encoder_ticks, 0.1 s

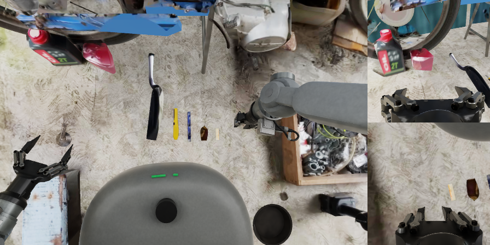R joints 30 57 -123 85 -18 22 -25, 343 -272 108, -19 2 -98, 16 99 -1, 34. L joints 115 -64 -51 -115 -23 10 21, 298 328 240, 77 -24 -59, -29 -96 2, 97. Camera 305 0 894, 7 -8 -99, -1 -100 7
2387,2702,648,3012,1841,2299,1767,34,3354,1323,1469,738,1792,2166,2288,97

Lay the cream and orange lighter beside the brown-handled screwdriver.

2471,2590,637,3103,1842,2244,1730,35,3354,1323,1469,738,1792,2166,2288,97
